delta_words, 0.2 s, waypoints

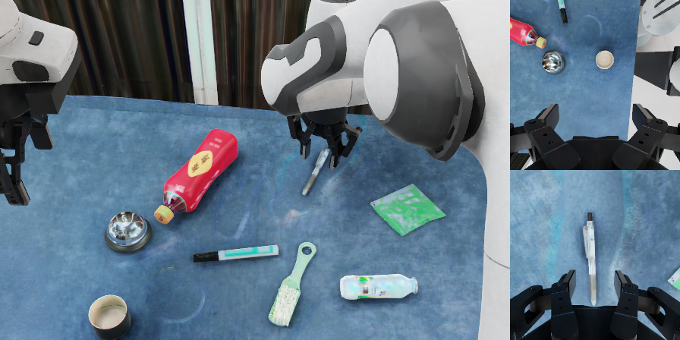R 121 760 746, 0 100 -1, 88 0 -47, 46. L -266 501 465, 0 100 -1, -5 -1 -100, 85. Camera 815, 0 73 68, 100 0 0

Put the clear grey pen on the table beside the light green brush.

R left 1 down 17 away 7 ccw 3 open 1
